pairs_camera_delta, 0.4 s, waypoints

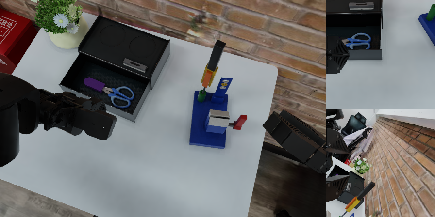R 175 20 413, -64 -61 48, 62 -4 78, 45. L -168 2 726, 19 -6 98, -36 93 13, 0. Camera 771, 0 -38 -93

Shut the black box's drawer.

R: position x=+0 y=+0 z=+0 rotation rx=-0.2 ry=-0.5 rz=+0.0 grip=+1 | L: position x=+0 y=+6 z=+16 rotation rx=+0.1 ry=+0.1 rz=+0.0
